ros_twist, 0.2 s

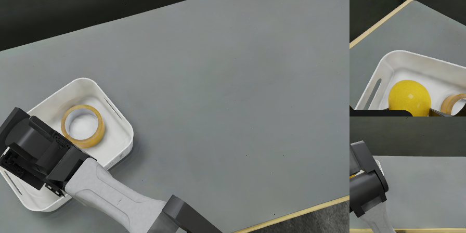R 444 144 86, 64 25 -72, 36 -93 -1, 61. Camera 83 68 1040, 26 -21 -94, -62 -78 0

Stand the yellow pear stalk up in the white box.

twist: {linear: {x: -0.025, y: -0.091, z: 0.191}, angular: {x: -0.01, y: -0.01, z: -0.49}}
gripper: {position: 0.050}
